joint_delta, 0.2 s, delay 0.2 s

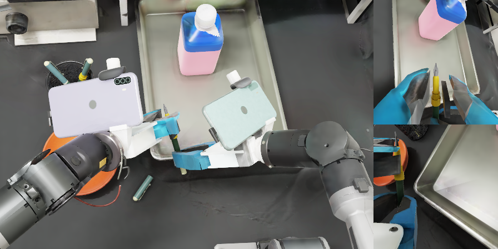R joints -3 59 -36 47 63 91, 213 -98 109, 32 58 -75, 42 -79 -44, 9. L joints -48 77 -58 16 29 69, 277 -79 148, 50 -56 -66, -17 -81 56, 6. Camera 4 3 866, 34 -15 -93, -18 -98 9

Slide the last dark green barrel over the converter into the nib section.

R505501499493503505491 L501501498500502500527
